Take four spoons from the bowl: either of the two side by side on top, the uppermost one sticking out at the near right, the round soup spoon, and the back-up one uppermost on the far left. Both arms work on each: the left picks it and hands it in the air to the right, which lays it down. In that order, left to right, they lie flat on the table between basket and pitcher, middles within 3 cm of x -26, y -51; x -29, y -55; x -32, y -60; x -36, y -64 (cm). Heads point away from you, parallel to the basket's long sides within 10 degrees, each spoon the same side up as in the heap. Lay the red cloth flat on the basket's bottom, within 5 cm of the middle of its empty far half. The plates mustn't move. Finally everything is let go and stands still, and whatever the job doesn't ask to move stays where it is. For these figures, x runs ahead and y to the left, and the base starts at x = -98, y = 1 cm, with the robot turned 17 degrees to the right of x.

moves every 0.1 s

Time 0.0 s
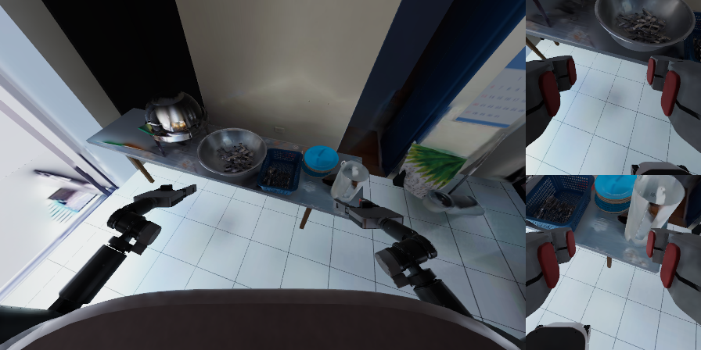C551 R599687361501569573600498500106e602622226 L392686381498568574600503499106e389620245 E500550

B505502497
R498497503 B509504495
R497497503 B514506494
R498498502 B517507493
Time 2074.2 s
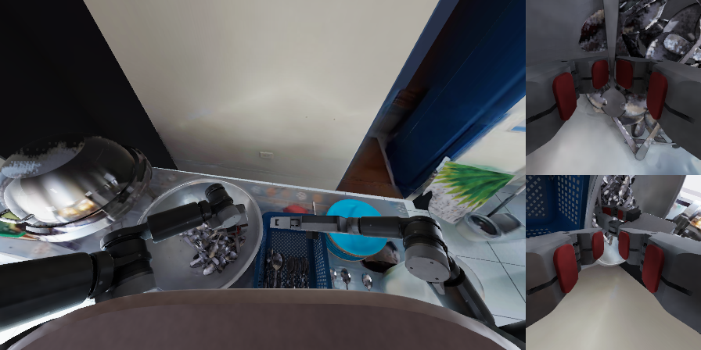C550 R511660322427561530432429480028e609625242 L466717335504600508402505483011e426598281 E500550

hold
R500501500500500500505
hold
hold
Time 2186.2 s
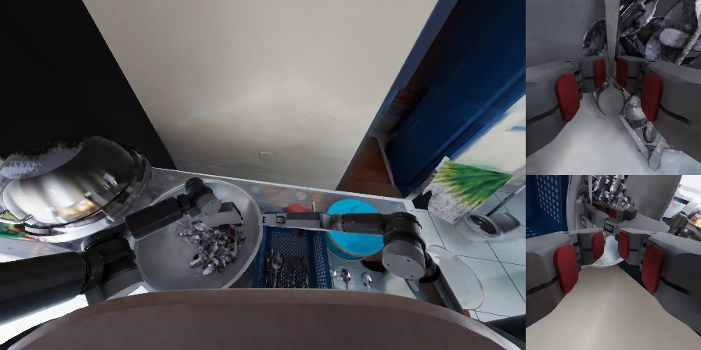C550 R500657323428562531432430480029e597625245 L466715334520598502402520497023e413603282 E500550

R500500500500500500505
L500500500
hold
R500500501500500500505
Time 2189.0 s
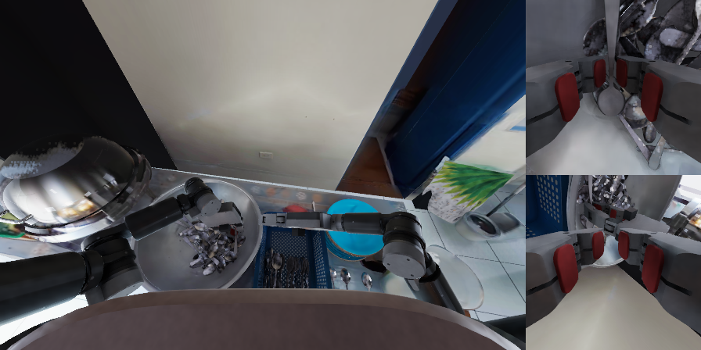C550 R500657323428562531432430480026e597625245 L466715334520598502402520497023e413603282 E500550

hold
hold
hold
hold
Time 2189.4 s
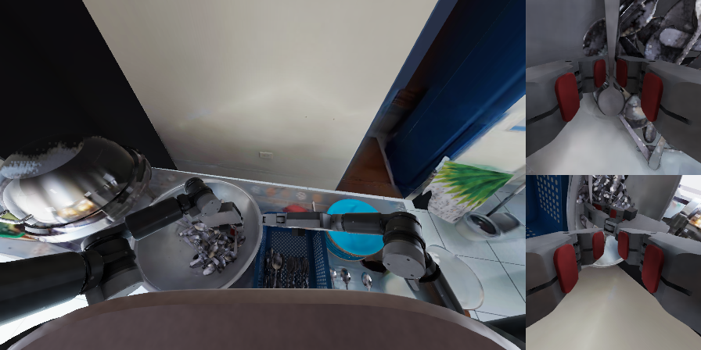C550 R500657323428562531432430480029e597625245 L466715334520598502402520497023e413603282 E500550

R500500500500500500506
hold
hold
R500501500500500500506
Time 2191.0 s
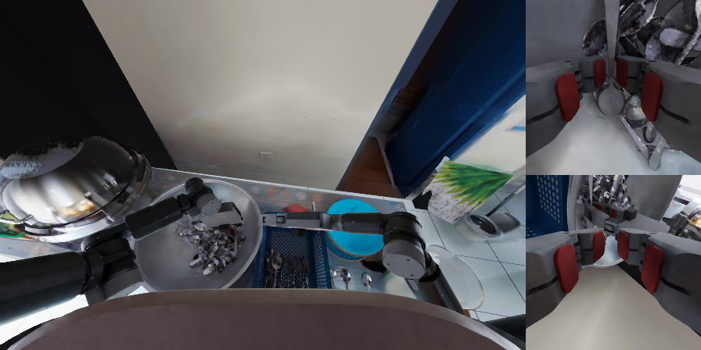C550 R500658323428562531432430480029e597625245 L466715334520598502402520497023e413603282 E500550

R500501500500500500507
hold
hold
hold
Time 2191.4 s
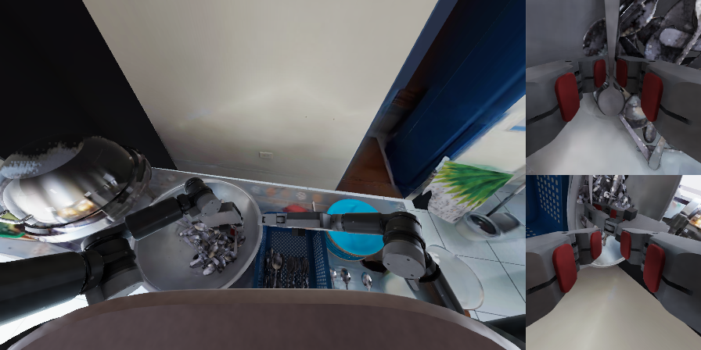C550 R500658323428562531432430480033e597625245 L466715334520598502402520497023e413603282 E500550

hold
hold
R500501500500500500505 L500501500500500500496
hold
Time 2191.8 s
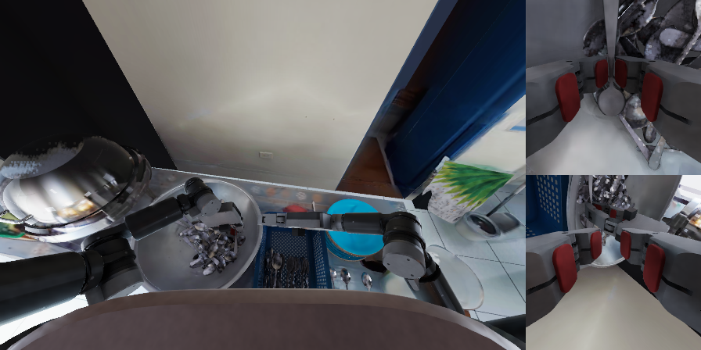C550 R500657323428562531432430480029e597625245 L466715334520598502402520497017e413603282 E500550

hold
hold
hold
L500500500500500500506
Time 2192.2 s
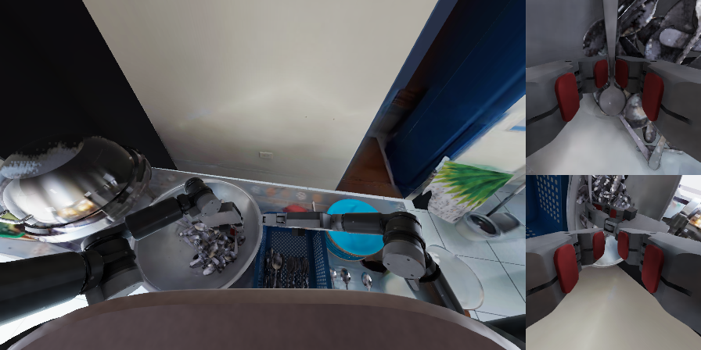C550 R500657323428562531432430480029e597625245 L466715334520598502402520497018e413603282 E500550

hold
hold
hold
hold
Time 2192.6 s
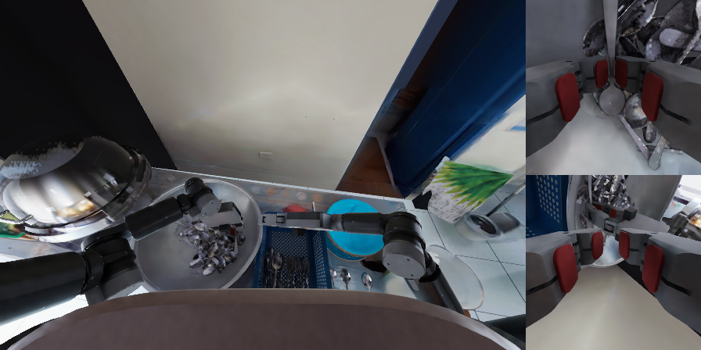C550 R500657323428562531432430480031e597625245 L466715334520598502402520497018e413603282 E500550

R500500500500500500505
hold
hold
R500500500500500500506
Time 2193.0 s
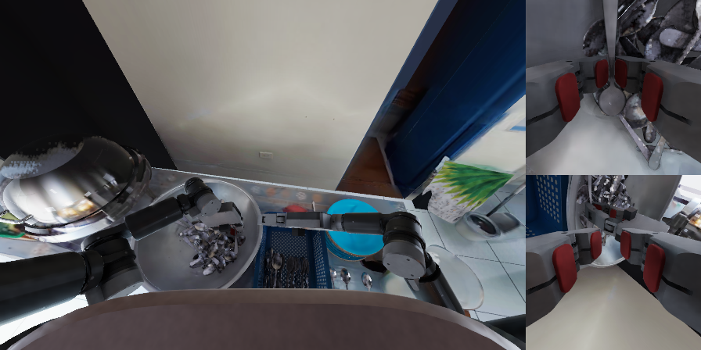C550 R500657323428562531432430480032e597625245 L466715334520598502402520497018e413603282 E500550

hold
hold
R500501500500500500506
hold
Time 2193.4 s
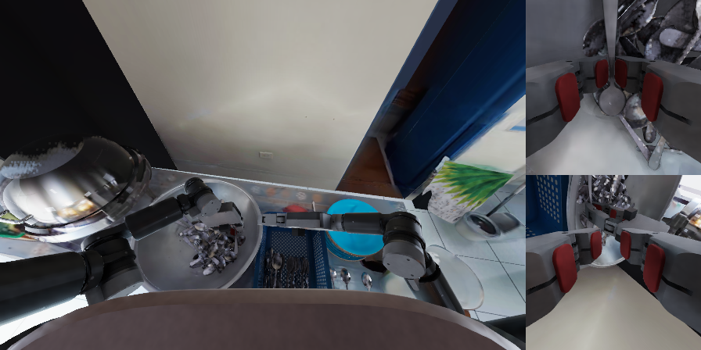C550 R500657323428562531432430480030e597625245 L466715334520598502402520497018e413603282 E500550

hold
hold
R500500500500500500505
hold
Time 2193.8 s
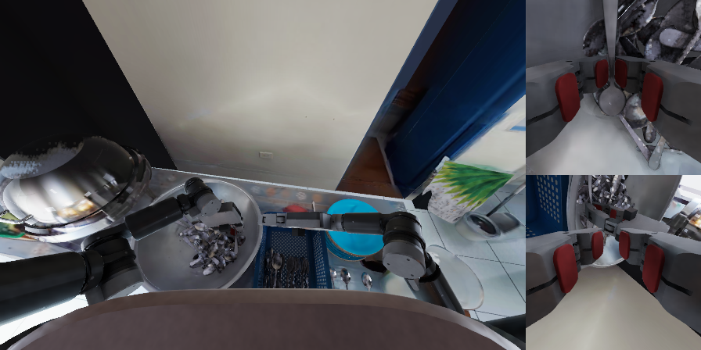C550 R500657323428562531432430480027e597625245 L466715334520598502402520497018e413603282 E500550

hold
R500501500500500500506
hold
hold
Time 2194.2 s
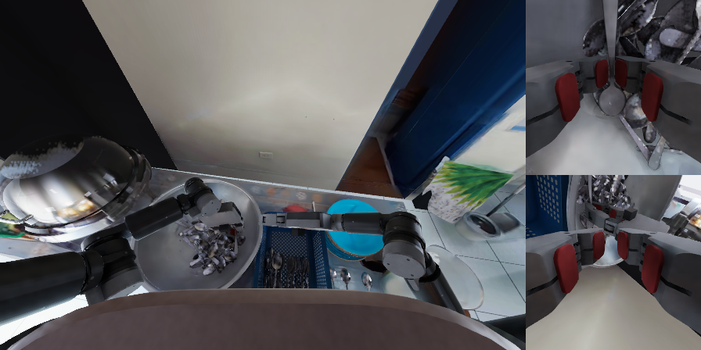C550 R500657323428562531432430480028e597625245 L466715334520598502402520497018e413603282 E500550

R500500500500500500506
hold
hold
hold
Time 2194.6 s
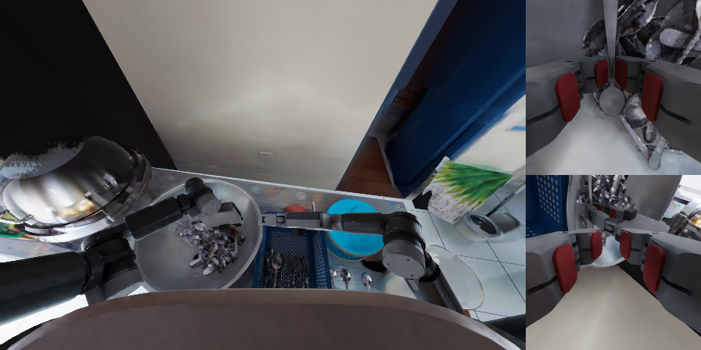C550 R500657323428562531432430480032e597625245 L466715334520598502402520497018e413603282 E500550

hold
hold
hold
R501501500500500500506
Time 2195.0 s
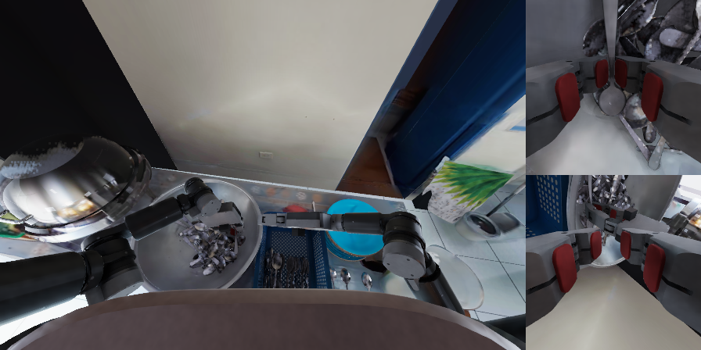C550 R500657323428562531432430480032e597625245 L466715334520598502402520497018e413603282 E500550

hold
hold
R500501500500500500505
hold
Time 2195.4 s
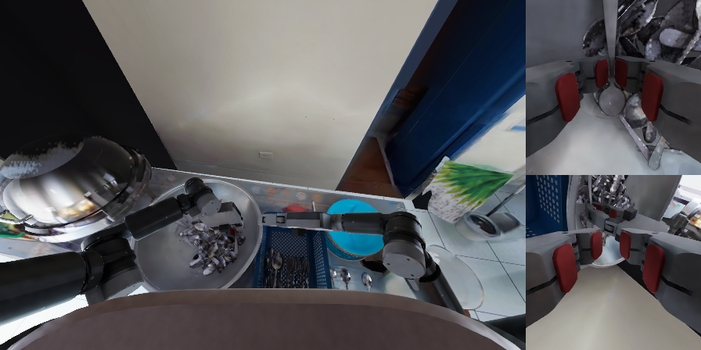C550 R500657323427562531432430480028e597625245 L466715334520598502402520497018e413603282 E500550

hold
R500500500500500500506
hold
hold
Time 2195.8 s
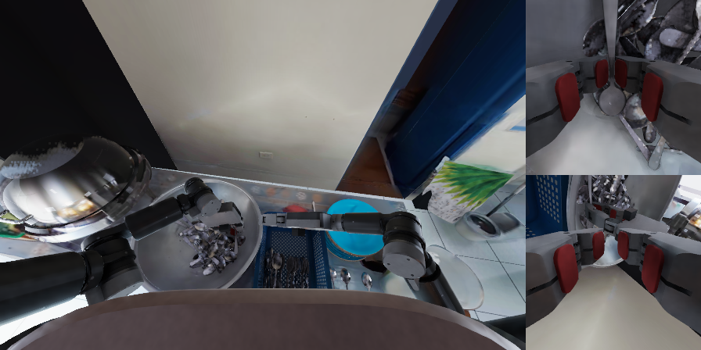C550 R500657323427562531432430480029e597625245 L466715334520598502402520497018e413603282 E500550

R500500500500500500505
hold
L500501500500500500496
hold
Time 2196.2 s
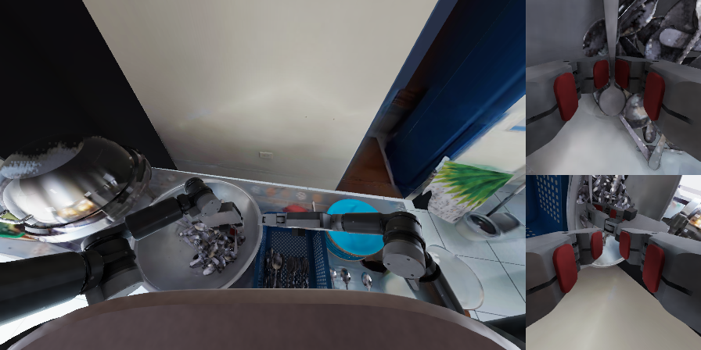C550 R500657323427562531432430480031e597625245 L466715334520598502402520497013e413603282 E500550

L500501500
hold
hold
R500501500500500500507 L500501500
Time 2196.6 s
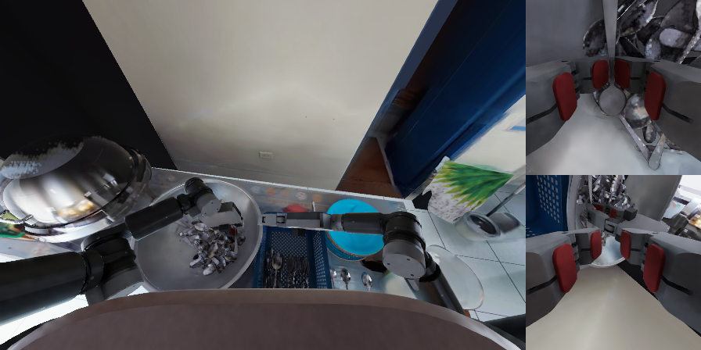C550 R500657323427562531432430480032e597625245 L466715334520598502402520497012e413603282 E500550

hold
hold
R500501500500500500505
hold
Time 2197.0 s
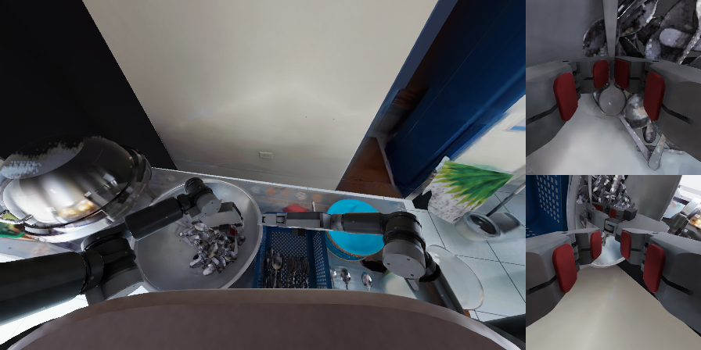C550 R500657323427562531432430480030e597625245 L466715334520598502402520497012e413603282 E500550

hold
hold
hold
hold
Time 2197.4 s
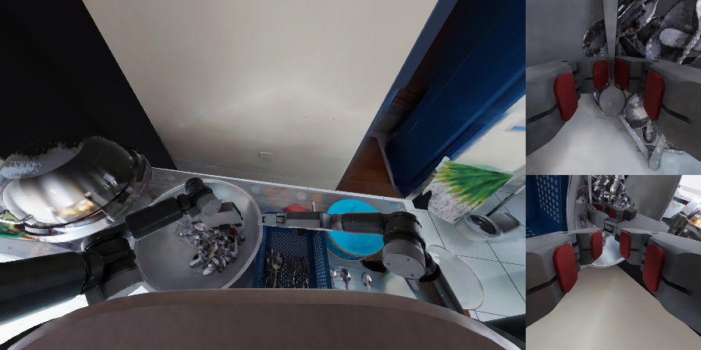C550 R500657323427562531432430480028e597625245 L466715334520598502402520497012e413603282 E500550

hold
R500500500500500500505
hold
hold
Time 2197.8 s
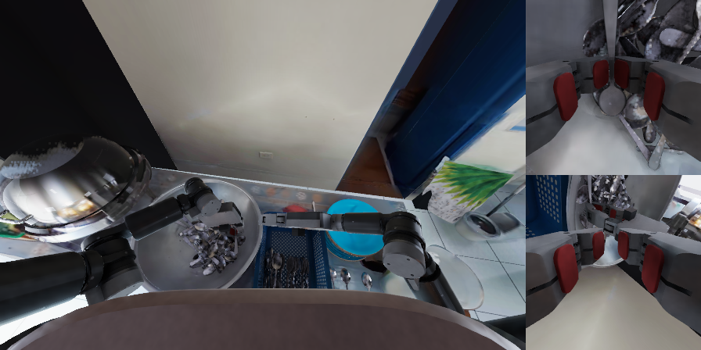C550 R500657323427562531432430480027e597625245 L466715334520598502402520497012e413603282 E500550

hold
hold
hold
hold
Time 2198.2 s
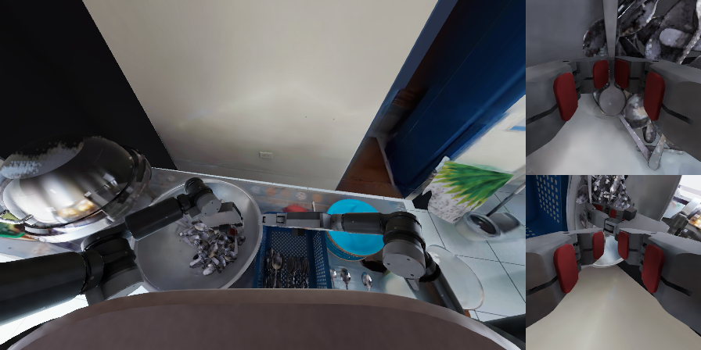C550 R500657323427562531432430480029e597625245 L466715334520598502402520497012e413603282 E500550

R500501500500501500506
hold
hold
R500500500500500500506
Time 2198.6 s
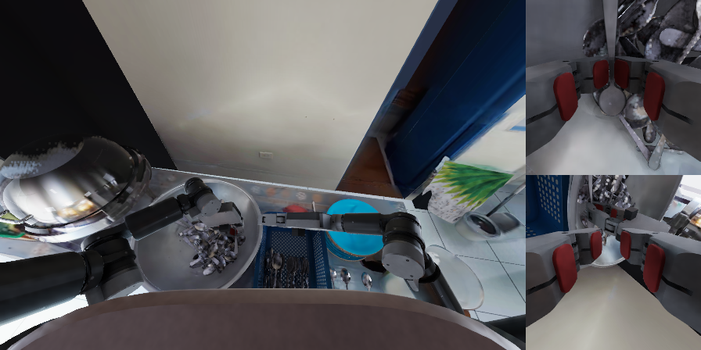C550 R500658323428562531432430481032e597625245 L466715334520598502402520497012e413603282 E500550

hold
hold
hold
hold
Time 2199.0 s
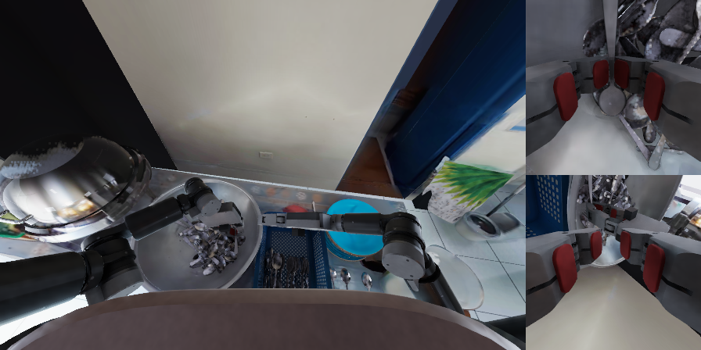C550 R500658323428562531432430481030e597625245 L466715334520598502402520497012e413603282 E500550

hold
hold
R500500500500500500506
hold
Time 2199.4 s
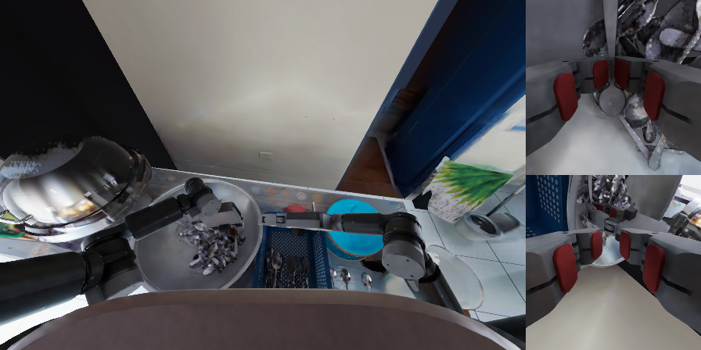C550 R500658323428562531432430481028e597625245 L466715334520598502402520497012e413603282 E500550

hold
R500501500500500500506
hold
hold
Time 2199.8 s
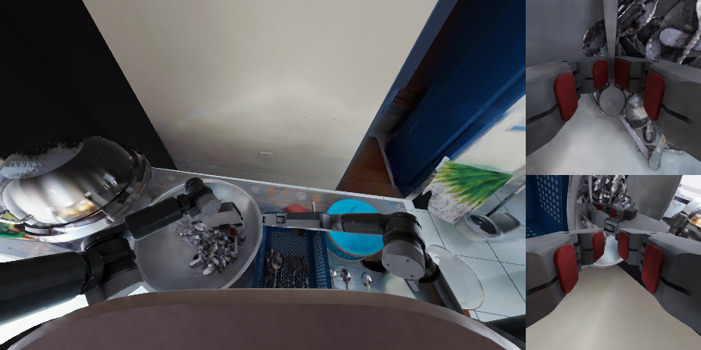C550 R500658323428562531432430481029e597625245 L466715334520598502402520497012e413603282 E500550

R500500500500500500505
hold
hold
hold
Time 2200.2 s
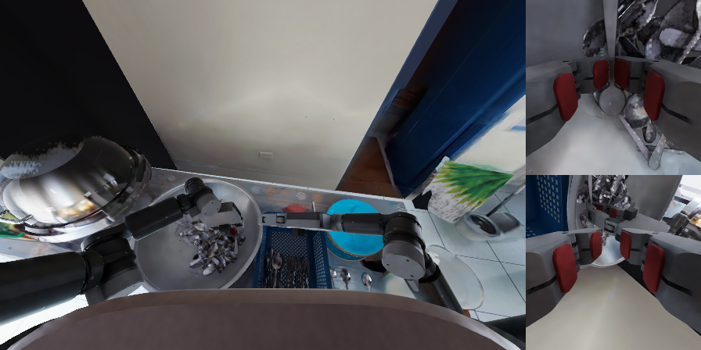C550 R500658323428562531432430481032e597625245 L466715334520598502402520497012e413603282 E500550

hold
hold
hold
hold
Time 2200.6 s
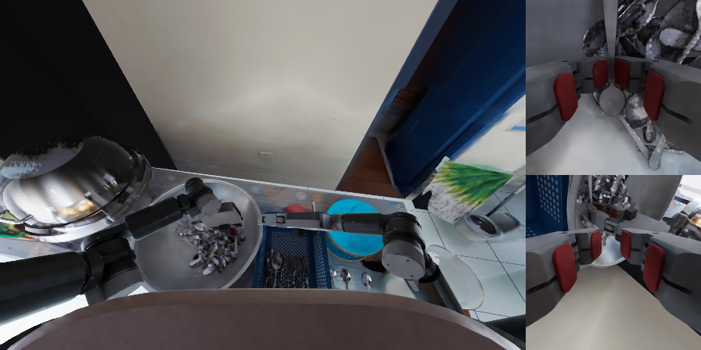C550 R500658323428562531432430481031e597625245 L466715334520598502402520497012e413603282 E500550

hold
hold
R500501500500500500506
hold
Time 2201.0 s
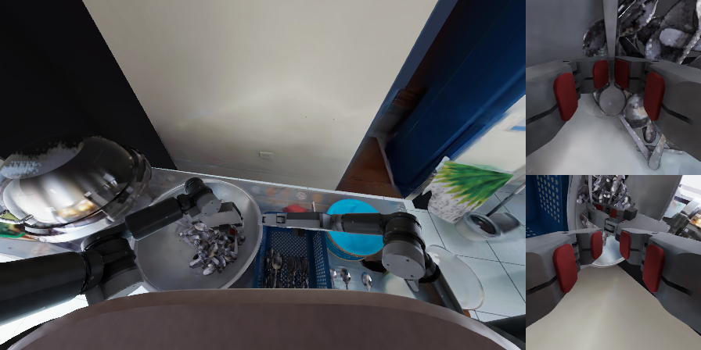C550 R500658323428562531432430481028e597625245 L466715334520598502402520497012e413603282 E500550

hold
R500500500500500500506
hold
hold
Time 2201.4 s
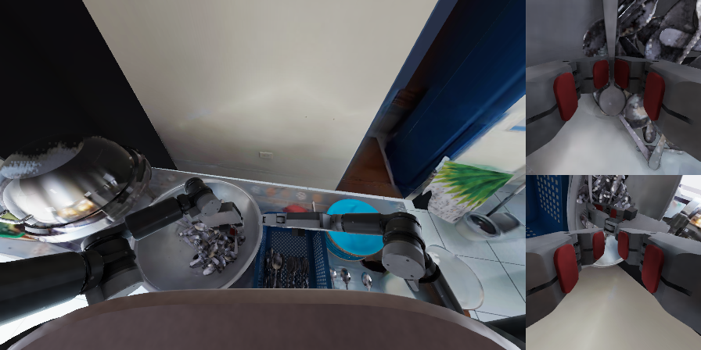C550 R500658323428562531432430481029e597625245 L466715334520598502402520497012e413603282 E500550

hold
hold
hold
hold
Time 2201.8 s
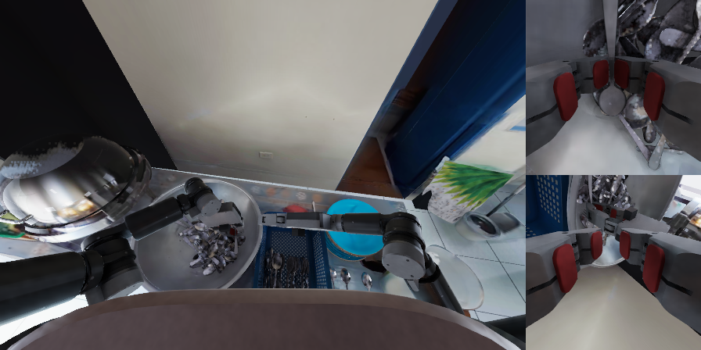C550 R500658323428562531432430481032e597625245 L466715334520598502402520497012e413603282 E500550

hold
hold
hold
R500501500500500500505
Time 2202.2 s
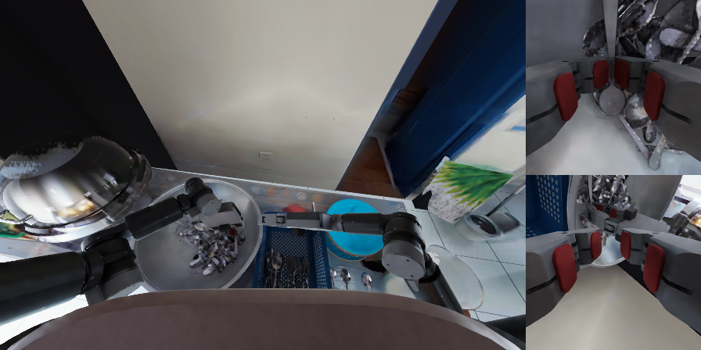C550 R500658323428562531432430481032e597625245 L466715334520598502402520497012e413603282 E500550

hold
hold
R501500500500500500506
hold
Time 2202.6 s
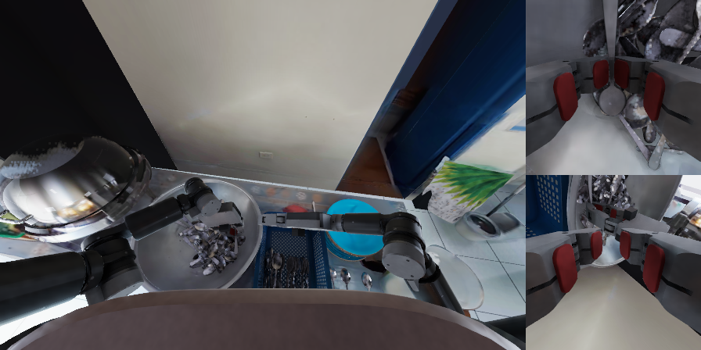C550 R500657323428562531432430481031e597625245 L466715334520598502402520497012e413603282 E500550

hold
hold
hold
hold
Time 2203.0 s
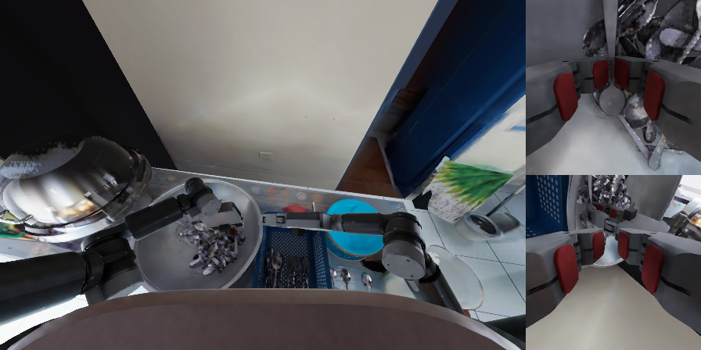C550 R500657323428562531432430481028e597625245 L466715334520598502402520497012e413603282 E500550

hold
hold
hold
hold
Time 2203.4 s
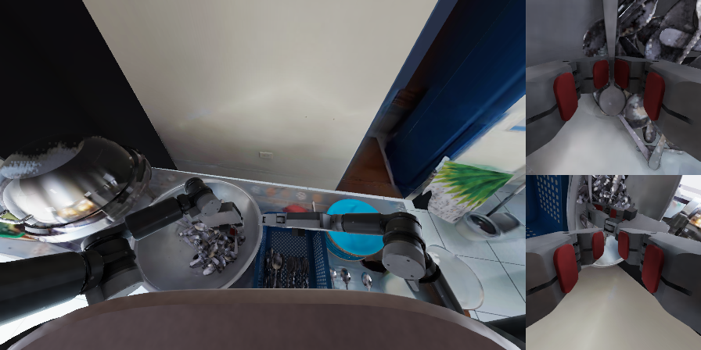C550 R500657323428562531432430481026e597625245 L466715334520598502402520497012e413603282 E500550

R500501500500500500506
hold
hold
R500500500500500500505
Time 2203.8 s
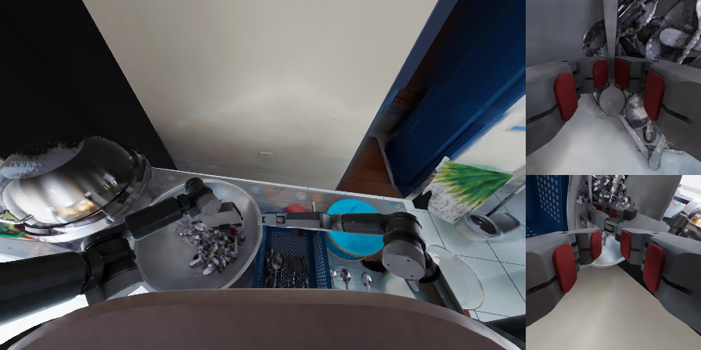C550 R500657323428562531432430481033e597625245 L466715334520598502402520497012e413603282 E500550

hold
hold
R500501500500500500505
hold
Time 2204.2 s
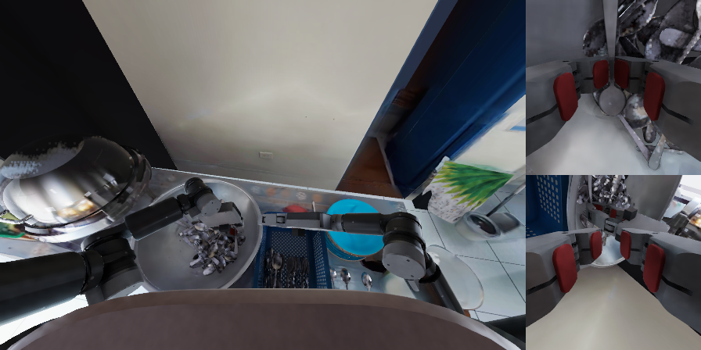C550 R500657323428562531432430481029e597625245 L466715334520598502402520497012e413603282 E500550

hold
hold
hold
hold
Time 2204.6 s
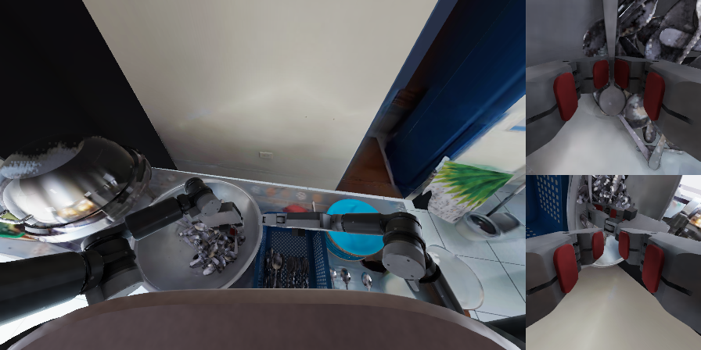C550 R500657323428562531432430481027e597625245 L466715334520598502402520497012e413603282 E500550

hold
R500500500500500500506
hold
hold
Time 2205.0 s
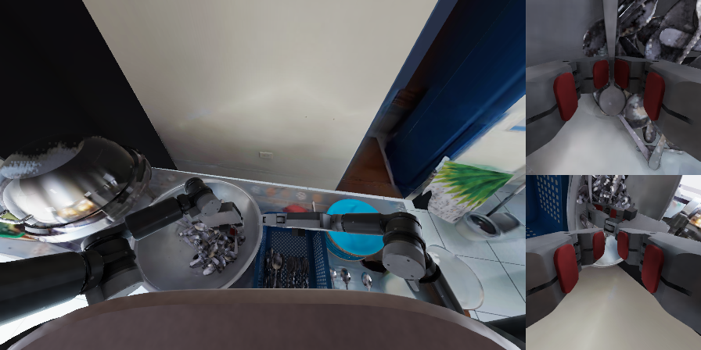C550 R500657323428562531432430481029e597625245 L466715334520598502402520497012e413603282 E500550

R500501500500500500507
hold
hold
R500500500500500500506
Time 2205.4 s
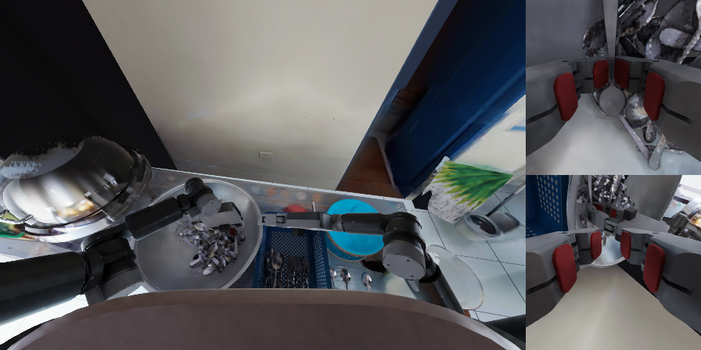C550 R500657323428562531432430481032e597625245 L466715334520598502402520497012e413603282 E500550

hold
hold
R500501500500500500506
hold
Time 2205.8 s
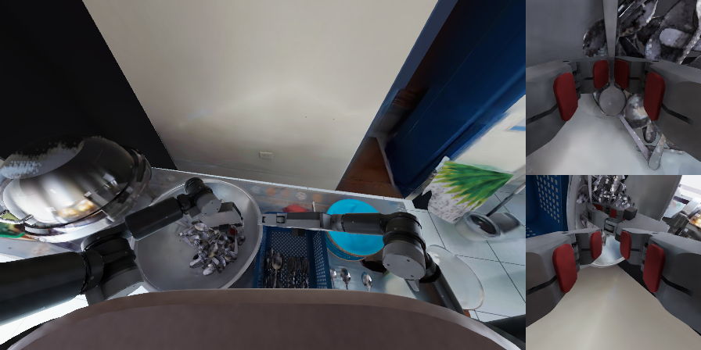C550 R500657323428562531432430481029e597625245 L466715334520598502402520497012e413603282 E500550

hold
hold
hold
hold
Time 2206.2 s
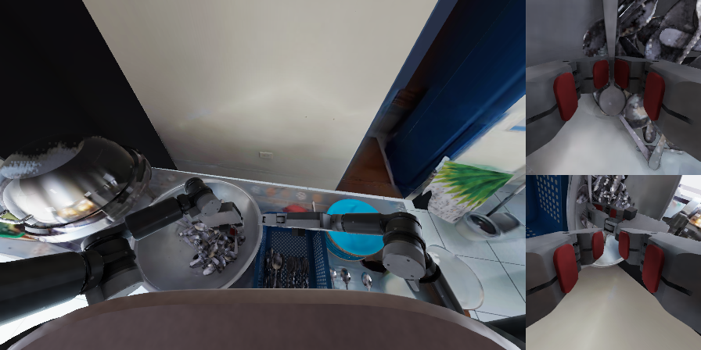C550 R500657323428562531432430481027e597625245 L466715334520598502402520497012e413603282 E500550

hold
R500500500500500500505 L500499500
L500497500
L501496500
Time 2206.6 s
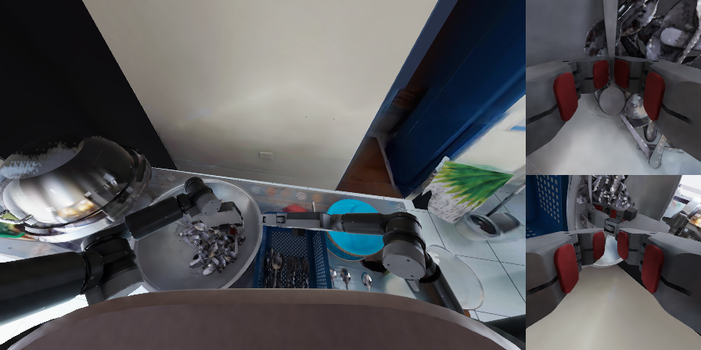C550 R500657323428562531432430481024e597625245 L466715334520598502402520498012e413603282 E500550

R500501500500500500506 L500495500
L500493500
L500493500
L500494500
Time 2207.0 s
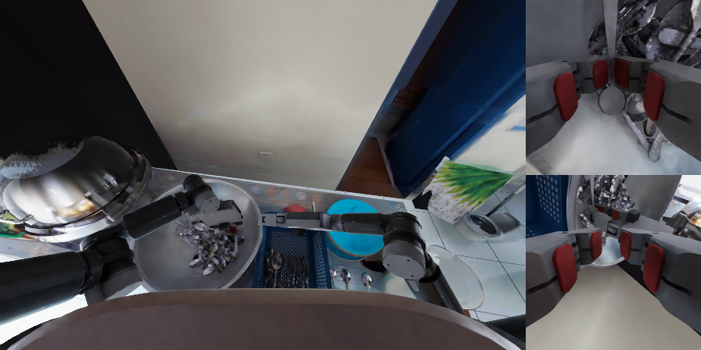C550 R500657323428562531432430481032e597625245 L467712334520598503402520497012e412603282 E500550

L499497500
hold
hold
R500500500500500500505
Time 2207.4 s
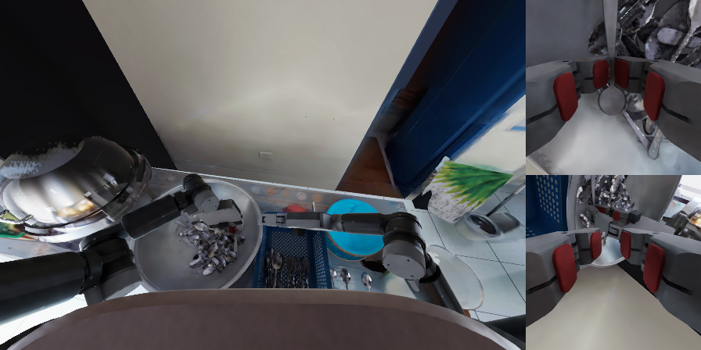C550 R500657323428562531432430481032e597625245 L466711334520598503402520498012e412603282 E500550

hold
hold
R500500500500500500506
hold
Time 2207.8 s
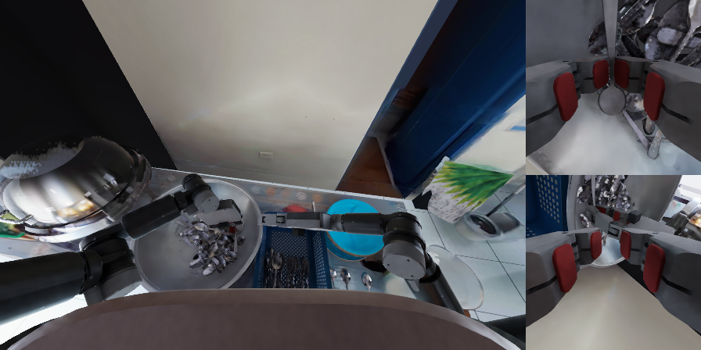C550 R500657323428562531432430481029e597625245 L466711334520598503402520497012e412603282 E500550

hold
hold
hold
hold
